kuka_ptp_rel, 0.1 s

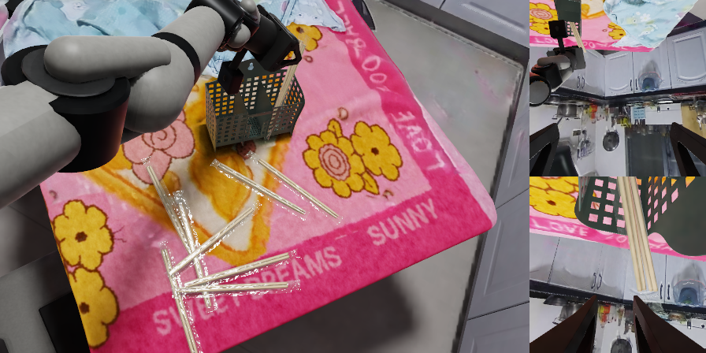R joints -67 -23 -83 -25 -73 -13 -43, 636 113 201, 74 -10 -67, 1 99 -13, 29. L joints 47 72 125 -141 11 -69 -75, 274 258 450, 78 3 -62, -2 100 1, 89. Camera 226 -291 788, 35 32 -88, 84 -52 15

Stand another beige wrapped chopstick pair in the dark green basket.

R: PTP_REL {A1 -0.63, A2 0.61, A3 -0.29, A4 -1.00, A5 0.62, A6 0.13, A7 -0.19}
R: GRIP(29.9)
L: GRIP(89.1)
